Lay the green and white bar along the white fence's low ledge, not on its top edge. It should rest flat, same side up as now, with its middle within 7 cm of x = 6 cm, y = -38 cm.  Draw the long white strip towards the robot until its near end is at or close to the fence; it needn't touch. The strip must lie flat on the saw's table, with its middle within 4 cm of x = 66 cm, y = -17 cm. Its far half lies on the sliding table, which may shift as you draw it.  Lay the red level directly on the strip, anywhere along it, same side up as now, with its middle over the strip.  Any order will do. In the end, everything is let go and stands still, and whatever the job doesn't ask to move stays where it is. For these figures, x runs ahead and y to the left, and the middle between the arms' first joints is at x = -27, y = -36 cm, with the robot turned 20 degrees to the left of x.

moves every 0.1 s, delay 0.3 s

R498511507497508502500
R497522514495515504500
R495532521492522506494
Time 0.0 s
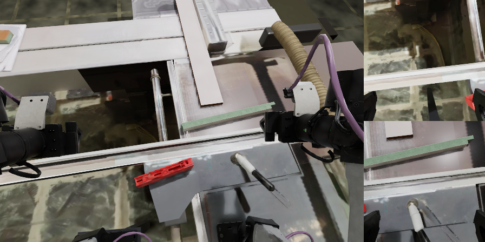C565 R564606299498586551600499506090 L426607289497587548600499507090

R496536524491526507494
R497534524492528507494
R497533523493529507500
R497533522493530506495
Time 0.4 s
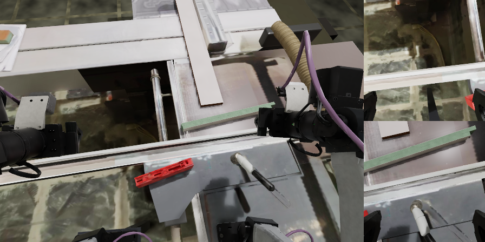C565 R562612303501589545600502494086 L426607289497587548600499507090

R496534522493530506500
R496535522492529506495
R497534521492529506500
R496533522492529506495
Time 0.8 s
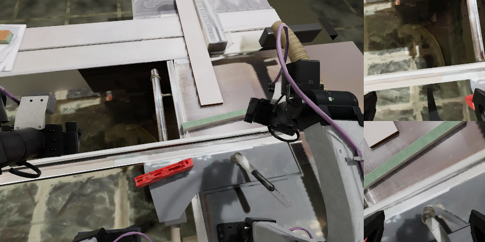C565 R561623310505593536595507468080 L426607289497587548600499507090

R495529523493529506500
R494526524494529506495
R494526523494529506500
R493528522493529506495
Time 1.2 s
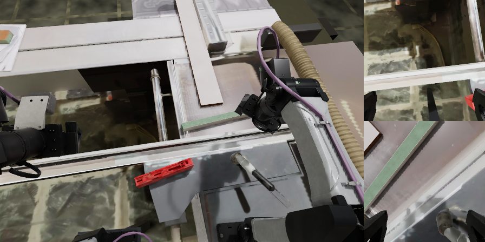C565 R559636317508597523582507443075 L426607289497587548600499507090

R492529521492528506500
R491528519492526506495
R491524515493524506500
R492520509493520505500
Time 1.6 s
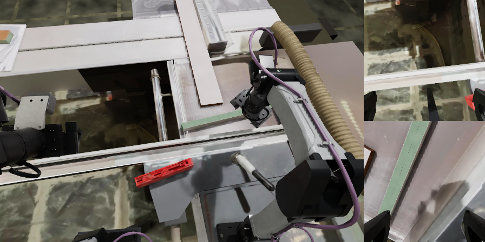C565 R558646325508599514563506423069 L426607289497587548600499507090

R493511502494514504500
R494509500494511503500
R494509499493510503500
R495510499493509503500
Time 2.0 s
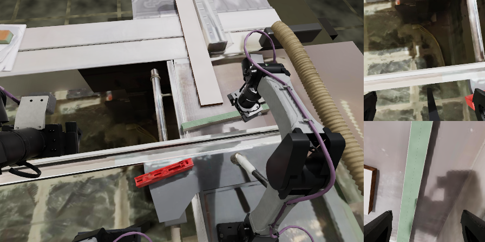C565 R557655332505599509544506410066 L426607289497587548600499507090

R495512497492508503500
R496510495492507502500
R497509496493507502500
R497508496493507502500
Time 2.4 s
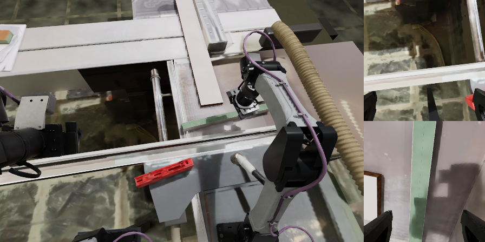C565 R556657335503600507535506407066 L426607289497587548600499507090

R497508495493506502500
R498506494493505501500
R499504492494503501500
R499502491494502500500
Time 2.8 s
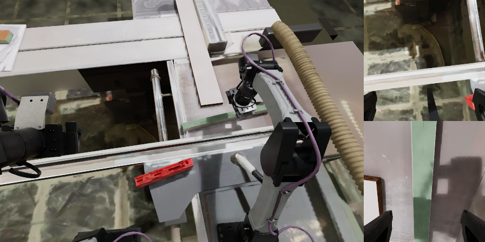C565 R555659337501600505530504405066 L426607289497587548600499507090

R499502490494501500500
R500502490494501500500
R499502491494501500500
R499502491495501500500
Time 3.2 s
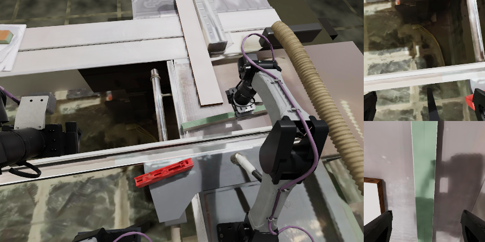C565 R555660337501600504527504404066 L426607289497587548600499507090

R499502491495501500500
R500502491495501500500
R499502491495500500500
R499502491495500500500
R499502491495500500500
R500502491495500500500
R499513492495500500500
R499524494495500500500
R499533495495500500500
R498536496495500500500
R498532498496500500500
R498521499
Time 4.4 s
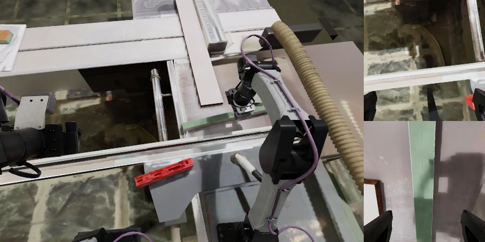C565 R555662337501600503527503404066 L426607289497587548600499507090

R498517499
R498516497
R498518495497500500500
R498519494496500500500
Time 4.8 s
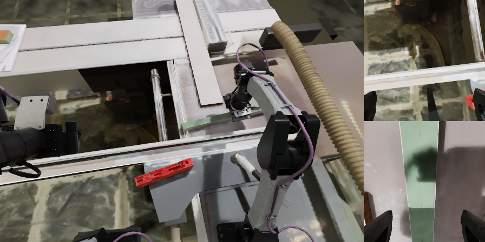C565 R555670337501600502527501404066 L426607289497587548600499507090

R498518494496500500500
R498517495496500500500
R498517494496500500500
R498514493496500500500
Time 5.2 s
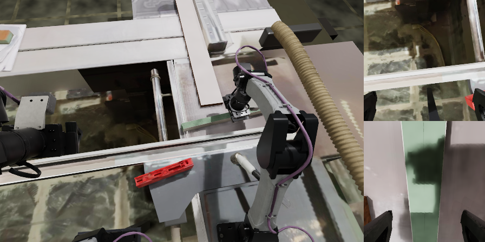C565 R555673338501600503527502404066 L426607289497587548600499507090

R498512492496500500500
R498509492496500500500
R498508492496500500500
R498508492496500500500
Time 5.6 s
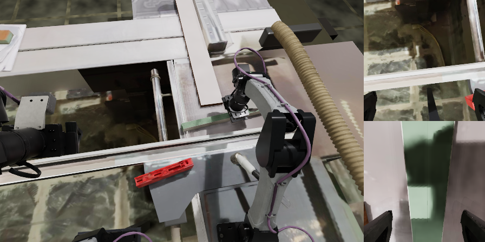C565 R555675338501600503527502404066 L426607289497587548600499507090

R498508492496500500500
R498508492496500500500
R498508491496500500500
R498508491496500500500
R498507492496500500500
R498505495497500500500
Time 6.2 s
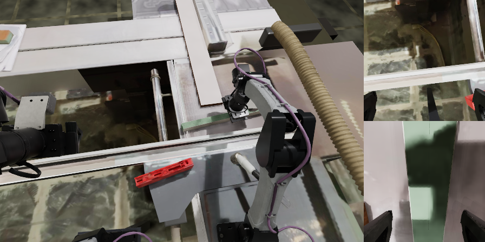C565 R555675339501600503527503404066 L426607289497587548600499507090

R498505495
R498505495
R498505495
R498505495
R498505495497500500500
R498504495
R499502496
R499501496
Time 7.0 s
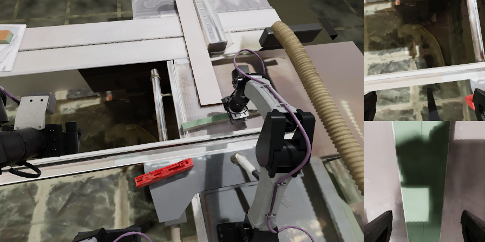C565 R555676338501600502527501404066 L426607289497587548600499507090

R499501496
R499501496
R499501496
R499501496
R500501496
R500501497
R500501497
R500501497
R500500498
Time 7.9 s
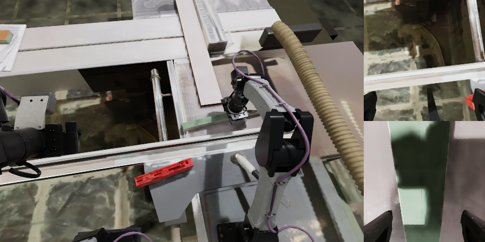C565 R554677337501600501527501404066 L426607289497587548600499507090

R500500498
R500500498
hold
hold
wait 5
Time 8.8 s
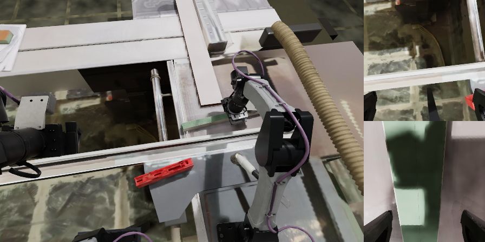C565 R554677337501600500527500404066 L426607289497587548600499507090

hold
R500500500500500500492
R500500500500500500492
R500500500500500500484
R500500500500500500484
R500500500500500500484
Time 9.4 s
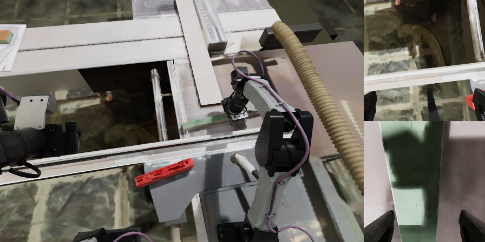C565 R554677336501600499527499404060 L426607289497587548600499507090

R500500500500500500484
R500500500500500500484
R500500500500500500484
R501500500500500500484
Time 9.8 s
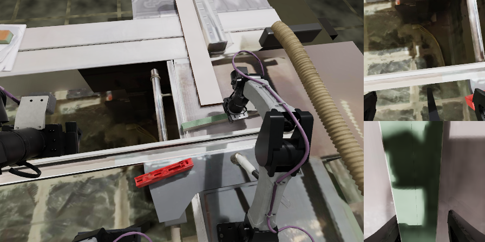C565 R554677336501600499527499404037 L426607289497587548600499507090

R501500500500500500484
R501500500500500500492
R501500500500500500492
R496477496500502500492
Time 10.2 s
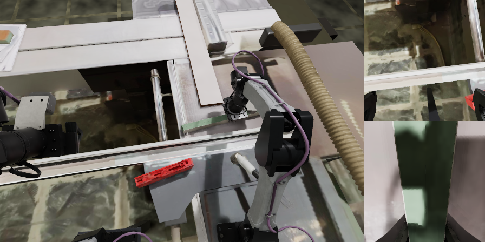C565 R554677337501600500527499404026 L426607289497587548600499507090

R491455491500504500490
R488434483500506500490
R486414482503507500490
R491423489507505500490
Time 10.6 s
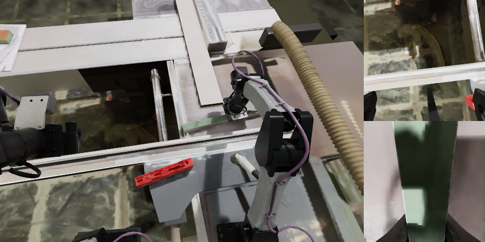C565 R554677336501600498526498403026 L426607289497587548600499507090

R489422483508506500490
R486427474506507500490
R480441465504505500490
R476452462504504500490
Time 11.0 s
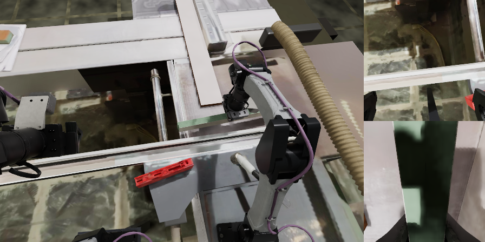C565 R550662330501600495522495403026 L426607289497587548600499507090

R475464460505503500490
R484475470503503500490
R484481473504503501490
R483483474506503501490
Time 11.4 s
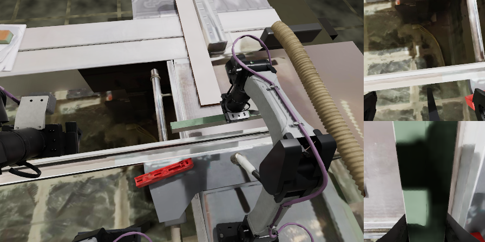C565 R543649321501600496519496402026 L426607289497587548600499507090

R479483470506502501490
R481481478508501501490
R483484486509502502490
R487490490508503502490
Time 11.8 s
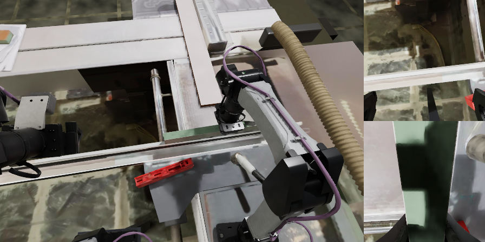C565 R537649309502600492518492402026 L426607289497587548600499507090

R488492492507503502490
R488491495508502502490
R490489497508502502490
R491488498508502503490
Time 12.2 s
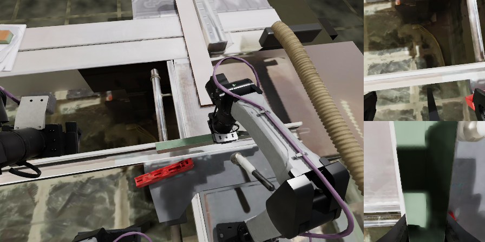C565 R532649302503600493518492402026 L426607289497587548600499507090

R493488499508502503490
R493489499508501503490
R493489498507501502490
R492488499507501502490
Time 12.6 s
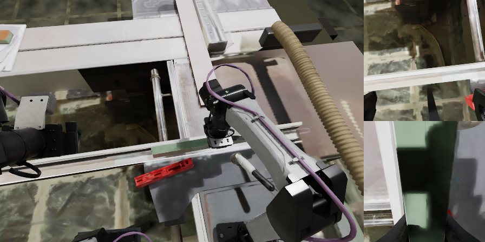C565 R529650299503600493518492402026 L426607289497587548600499507090

R495487501507501503490
R497486503507501503490
R499486504507501503490
R499485504507501503490
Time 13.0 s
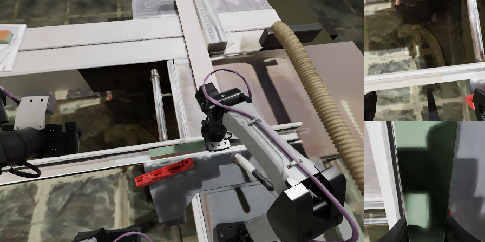C565 R527651297503600493517493402026 L426607289497587548600499507090

R499485504507501503490
R499485504507501502490
R499485504507501502490
R499486504507500502490
R499486504507500502490
R499485504507500502490
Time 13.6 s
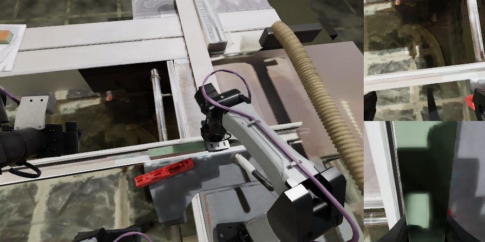C565 R526651297503600493517493402026 L426607289497587548600499507090

R499485504507500502490
R500486504507500502490
R500486504507500502490
R499495504507500502490
R499505505507500502490
R499513505507500502490
R498515508507500503490
R497515511508500503490
